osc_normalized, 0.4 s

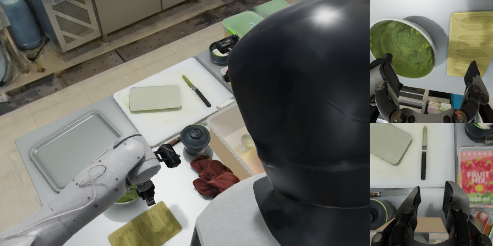R 595 -214 197, 69 15 -71, 21 -98 0, 35. L 345 181 117, 19 -1 -98, -96 -19 -19, 102. Camera -78 218 969, 56 -23 -80, -37 -93 0

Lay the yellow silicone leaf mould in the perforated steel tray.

[0.000, 0.000, 0.000, 0.000, 0.000, 0.000, 0.41, -0.487, 0.150, -0.175, -0.001, 0.245, 0.092, -0.99]
